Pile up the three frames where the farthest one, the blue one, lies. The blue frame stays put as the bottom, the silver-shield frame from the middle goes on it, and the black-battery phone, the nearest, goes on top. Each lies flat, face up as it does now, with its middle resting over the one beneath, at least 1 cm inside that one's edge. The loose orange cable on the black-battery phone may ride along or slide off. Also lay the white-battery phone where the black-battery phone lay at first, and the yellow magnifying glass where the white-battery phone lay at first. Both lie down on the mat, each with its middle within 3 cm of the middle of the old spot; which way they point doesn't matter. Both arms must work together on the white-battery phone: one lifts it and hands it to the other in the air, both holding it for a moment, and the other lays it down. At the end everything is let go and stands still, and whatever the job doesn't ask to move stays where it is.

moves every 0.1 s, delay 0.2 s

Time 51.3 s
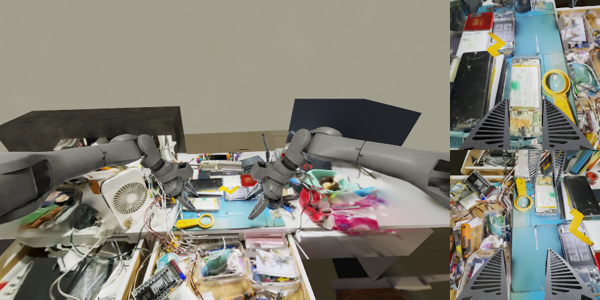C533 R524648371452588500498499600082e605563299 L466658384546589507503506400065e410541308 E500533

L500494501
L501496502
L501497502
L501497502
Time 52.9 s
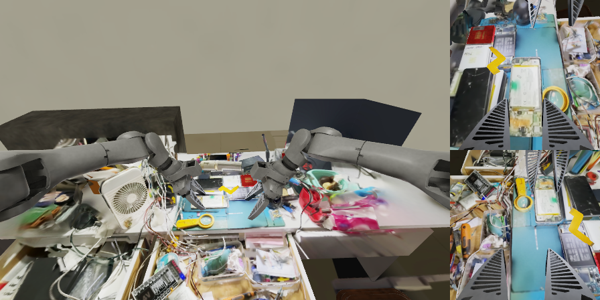C533 R524648371452588500498499600082e605563299 L482655381547588510506508400065e410540308 E500533

L564501468498501501490e519509510
L549501470498501502490e517508508
L531502478e512506506
L513503488e506504503
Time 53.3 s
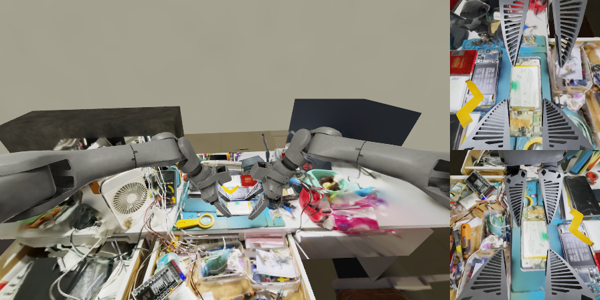C533 R524648371452588500498499600082e605563299 L505654372546588508506506400065e415543311 E500533

L504502496
L501502498
L501502498
L501502498
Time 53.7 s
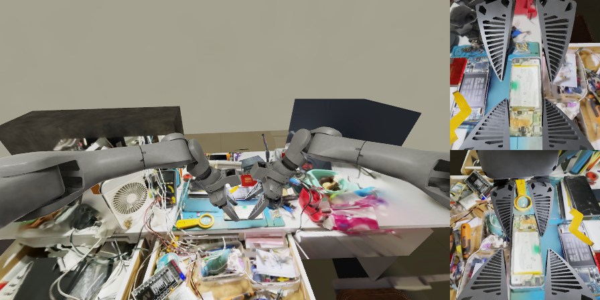C533 R524648371452588500498499600082e605563299 L511654368546589507506505400065e417544312 E500533

L500502498
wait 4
R500502500
R501504500
R501506499
R501506500
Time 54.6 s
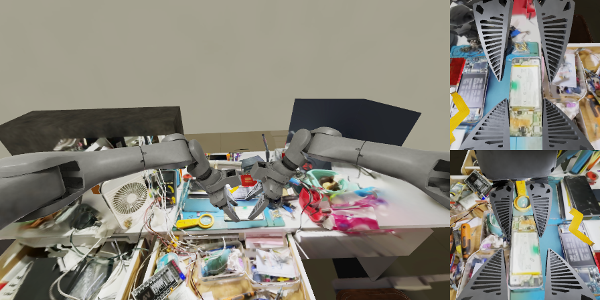C533 R524648371452588500498499600082e605563299 L511655368546589507505505400065e418544312 E500533

R502506500
R501505500
R501505500
R501504500
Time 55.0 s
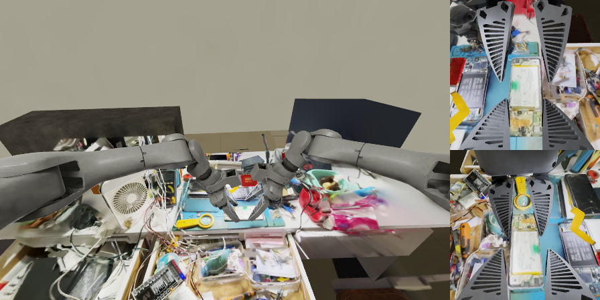C533 R524650371451587500498499600082e605564298 L511655368546589507506505400065e418544312 E500533

R501504500
R501504500
R501505500e502496501
R501505500e502496501
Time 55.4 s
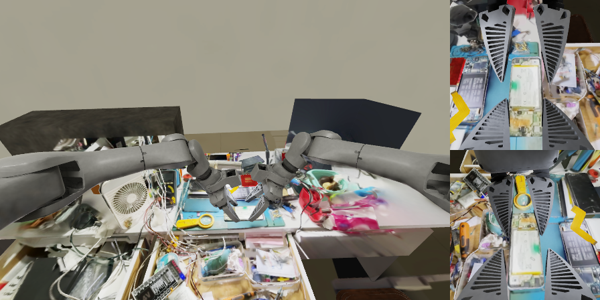C533 R524651371451587500498499600082e605564298 L511655368546589507506505400065e417544312 E500533

R499498504
R499498503
R499500502
hold
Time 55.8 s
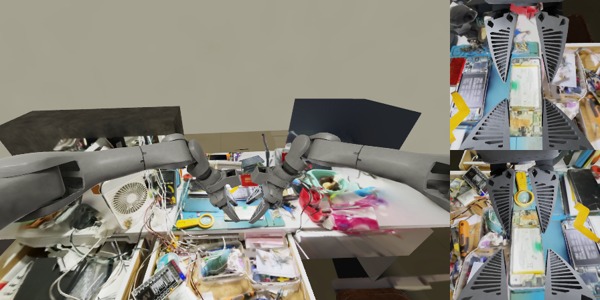C533 R525653370452588500498499600082e605564298 L511655368546589507506505400065e417544312 E500533

R499501501500499500493
R499502500500499500493
R499502500
hold
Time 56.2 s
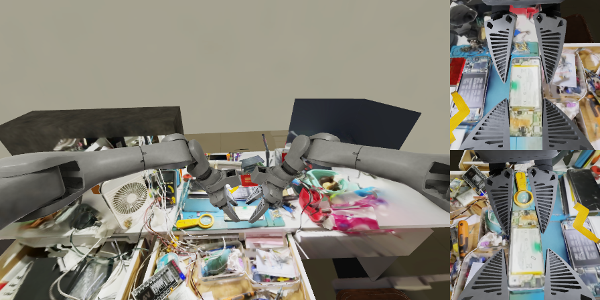C533 R524653371452588500498499600077e605564299 L511655368546589507506505400065e417544312 E500533

hold
R501501501500500500481
R501501501500500500481
R501501500500500500490
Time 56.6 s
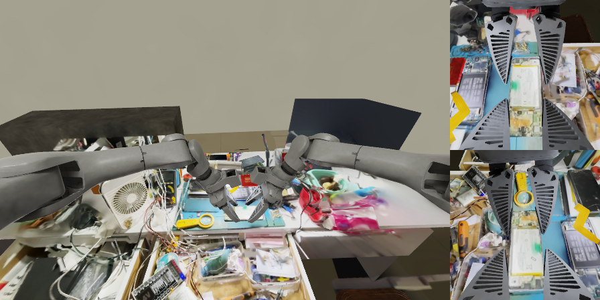C533 R524654371452588499497499600070e604564299 L511655368546589507505505400065e417544312 E500533

R501501499500500500491
R501501500500500500491
R500501500
R500500500
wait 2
L500500500499501500518
L500499500499501500518
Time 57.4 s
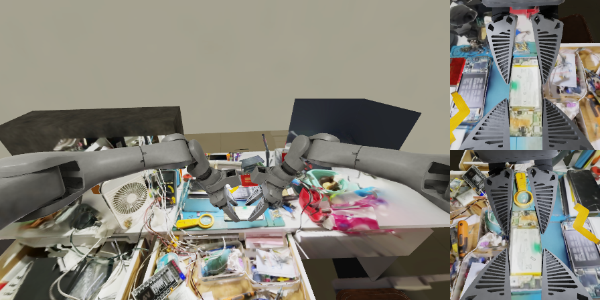C533 R524654371452587500497499600066e604564299 L511655368546589507505505400065e417544312 E500533

L498494501500500500513
L496491501
L493488501
L493485501
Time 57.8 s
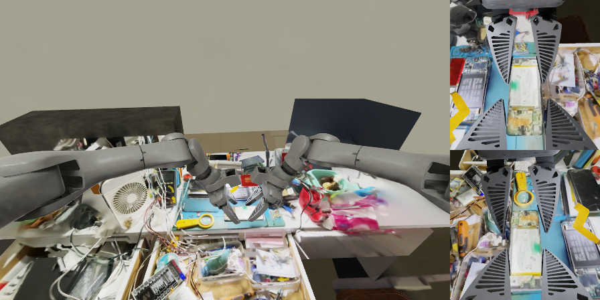C533 R524654371452588500497499600066e604564299 L510654368546589507505505400081e417543312 E500533

L496489500
L497490500500500500470
L496489499500500500470
L497491500500500500487
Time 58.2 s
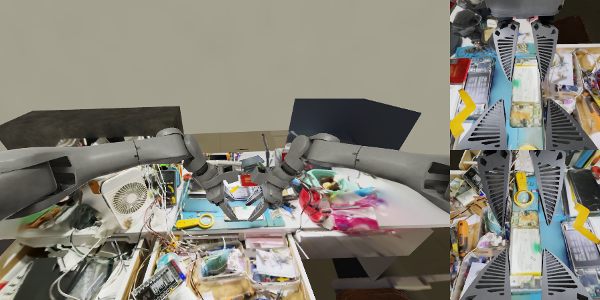C533 R524654371452587500497499600065e604564299 L508650368546589507505505400064e415541311 E500533

L499495500
L500498500
hold
hold
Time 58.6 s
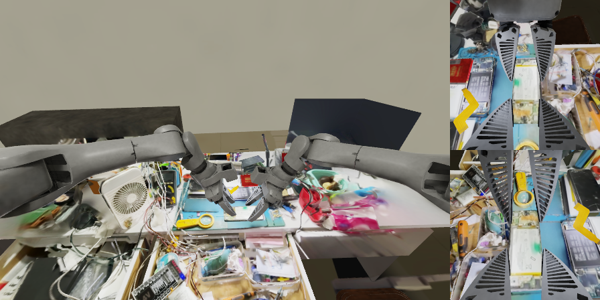C533 R524654371452588500497499600065e604564299 L507648368545589507505506400050e414540311 E500533

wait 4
R502505500
R503511500500501500490
R503515500
R503516500
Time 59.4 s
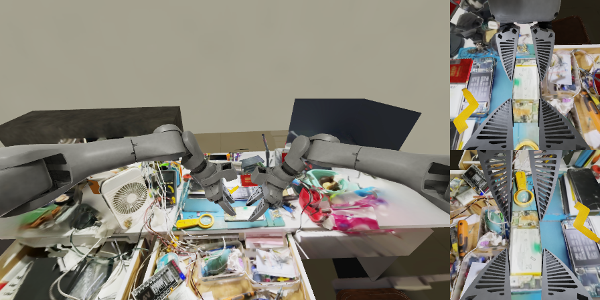C533 R525655371452588500498499600065e604564299 L507648368546589507505505400050e414540311 E500533

R503512499
R501510499
R501511500
R500510500
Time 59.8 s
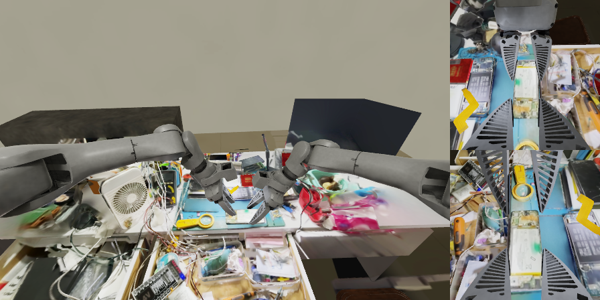C533 R526659371452588500499499600065e604566298 L507647368546589507505505400050e414540311 E500533

R500508499
R499505499501499500515
R499503499501499500515
R499501499500500500512
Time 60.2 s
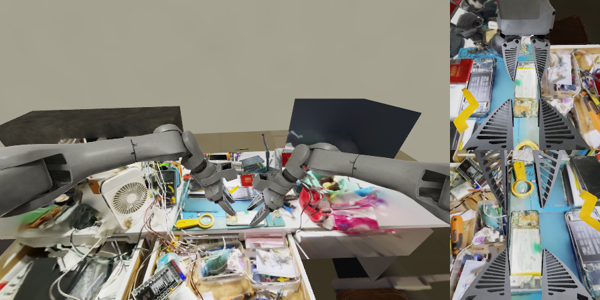C533 R526662371452588500499499600067e603567298 L507647368546589507505505400050e414540311 E500533

hold
R501502500
hold
hold
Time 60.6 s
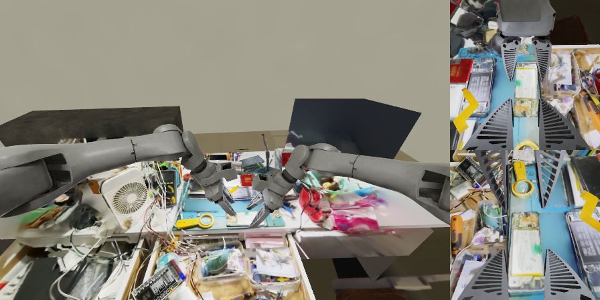C533 R526662371452588500498499600078e603567298 L507647368546589507505505400050e414540311 E500533

R500495499
R500489500
R501484500
R500481500
R500481500
R500484500
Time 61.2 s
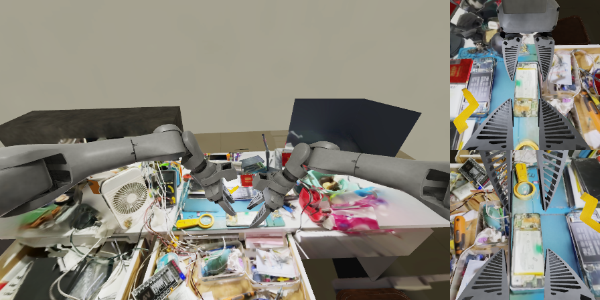C533 R526659370452588500498499600078e605566297 L507647368546589507505505400050e414540311 E500533

R501485499501500500513
R501483497500500501513
R500482497500500501508
R501486499
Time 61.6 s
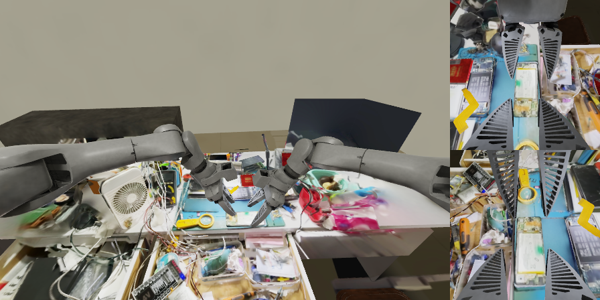C533 R526654368452588500498499600089e607564297 L507647368546589507505505400050e414540311 E500533

R500491500
R500494502
R500495502
R500495503
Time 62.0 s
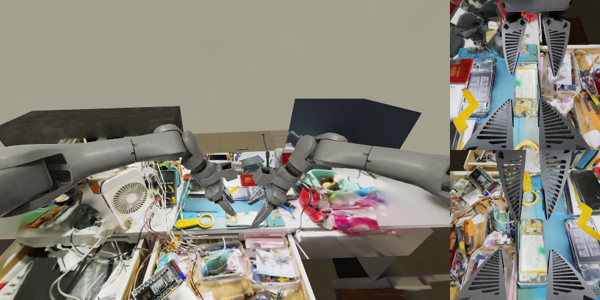C533 R526651367452588500497499600090e609562296 L507647368546589507505505400050e414540311 E500533

R499496503
R499496503
R500497501
R500498501
hold
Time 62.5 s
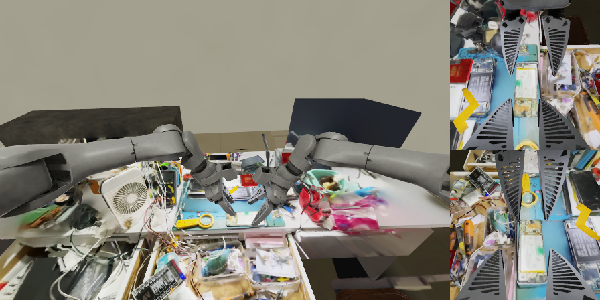C533 R526651367451587500498499600090e609562296 L507647368546589507505505400050e414540311 E500533

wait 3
L493502501499499498500e493505495
L471509502498497494500e477515481
L436522499497494492500e459525463
L406533490496493495500e453525451
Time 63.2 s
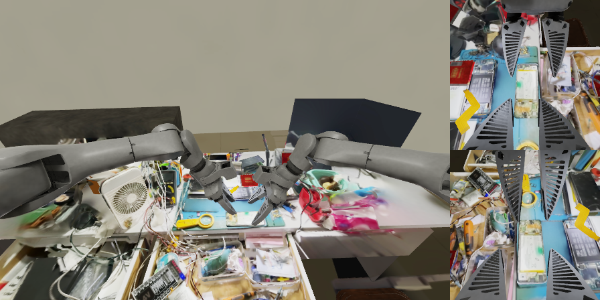C533 R527650367451587500498499600090e609562296 L505646369550586507506505400050e409542306 E500533

L397538479496495500500e458518450
L422531477497497502500e472509464
L462519484498499502500e488504483
L488509493
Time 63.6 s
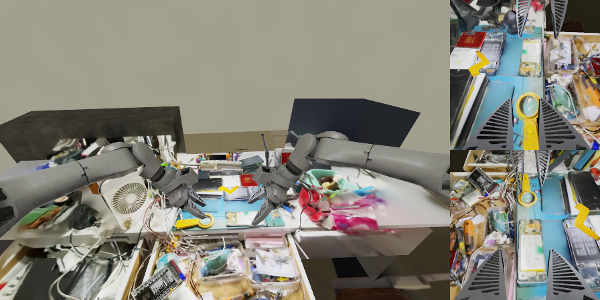C533 R526650368451587500498499600090e609562296 L471655366553584508513502401050e396548293 E500533

L498504497
L498503498
L498502499
L498502499
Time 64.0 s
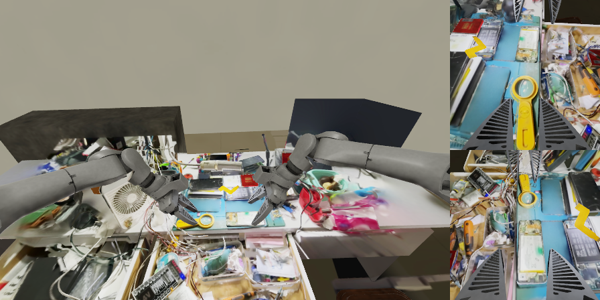C533 R526650368451587500498499600090e609562296 L469657365553585508513501401050e394549290 E500533

L499502499
hold
hold
hold
hold
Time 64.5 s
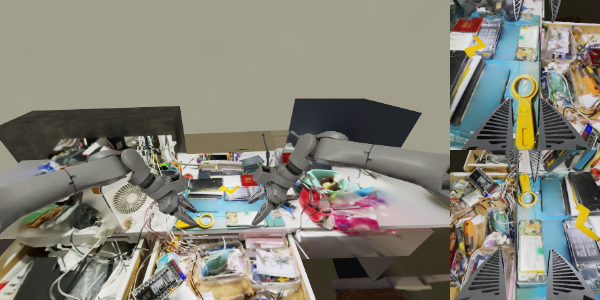C533 R526650368451587500498499600090e609562296 L469657364552585508513501401050e394549290 E500533

L498505500
L497510500
L496512501
L498509500
L500508500
L501509499
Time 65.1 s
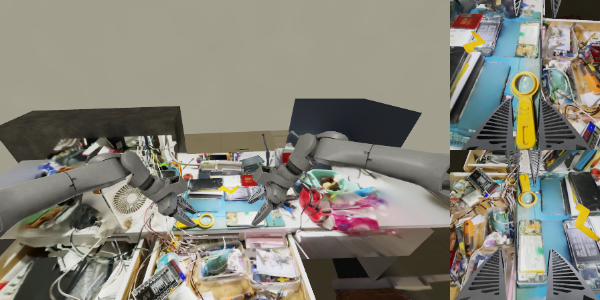C533 R526650368451587500498499600090e609562296 L467660365552585508513501401050e394550290 E500533

L500509499
L500507499
L500506500
L501504500
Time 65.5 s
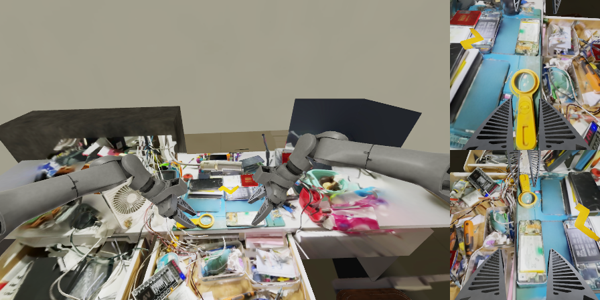C533 R526650368451587500498499600090e609562296 L467663365552585508513501401050e395551290 E500533

L501502500
L501502499500499499474
L500502499500499500474
L500501499500500500485
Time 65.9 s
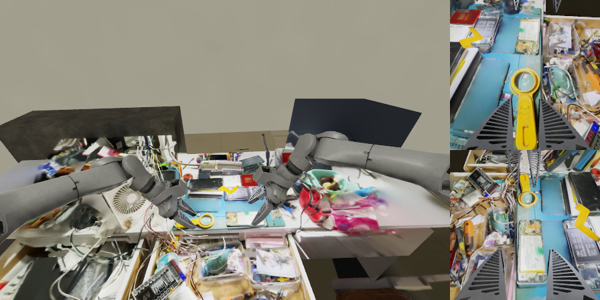C533 R526650368451587500498499600090e609562296 L467663365552585508513501401045e395551291 E500533

L500501499499500500485
L500501500499500500485
L500496500
L500492499
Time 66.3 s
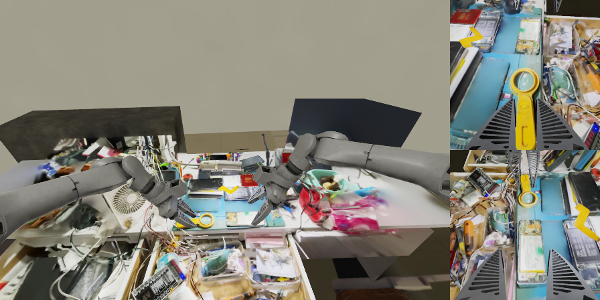C533 R526650368451587500498499600090e609562296 L467664365553585508513501401039e395551290 E500533

L500487503
L500484507
L500484509
L501489507
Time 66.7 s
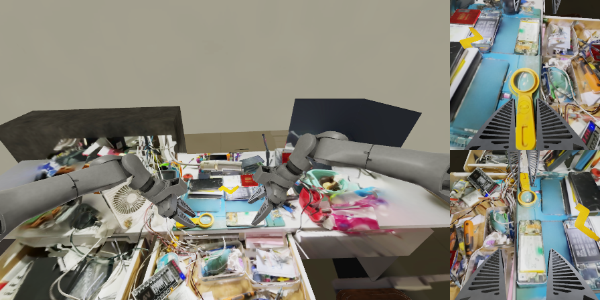C533 R526650368451587500498499600091e609562296 L467661364552585507513500401039e395550291 E500533

L501494504
L501496503
L501496503
L501496503
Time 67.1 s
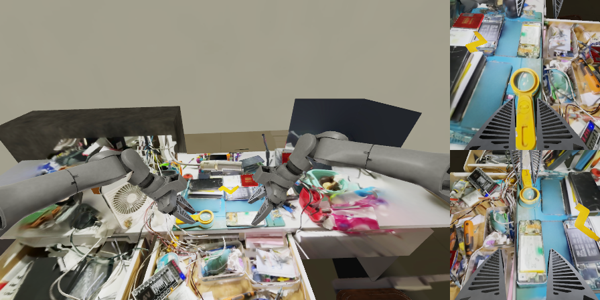C533 R526650368451587500498499600091e609562296 L467659366552585507513500401039e395549291 E500533

L501497503
L500498502
hold
hold
hold
